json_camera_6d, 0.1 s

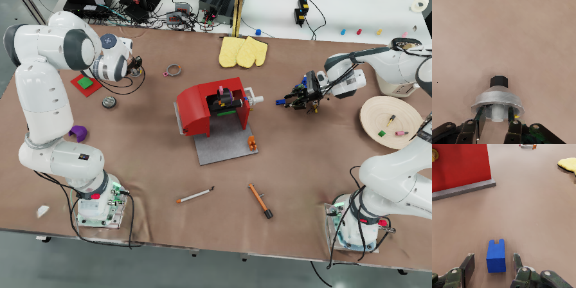R 357 -215 1324, -80 21 57, 10 -88 46, 50. L -427 -384 1379, -1 7 100, 81 -59 5, 29. Camera 1110, 1 -44 -90
{"right": {"position": [0.357, -0.215, 1.324], "rotation": [-0.597, -0.426, -0.680, 0.099, -0.880, 0.464], "gripper": 0.050}, "left": {"position": [-0.427, -0.384, 1.379], "rotation": [-0.590, -0.805, 0.053, 0.807, -0.589, 0.047], "gripper": 0.029}}

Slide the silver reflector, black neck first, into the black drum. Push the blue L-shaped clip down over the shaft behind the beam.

{"right": {"position": [0.356, -0.215, 1.326], "rotation": [-0.601, -0.406, -0.689, 0.084, -0.889, 0.451], "gripper": 0.051}, "left": {"position": [-0.427, -0.384, 1.379], "rotation": [-0.590, -0.806, 0.046, 0.807, -0.589, 0.040], "gripper": 0.029}}
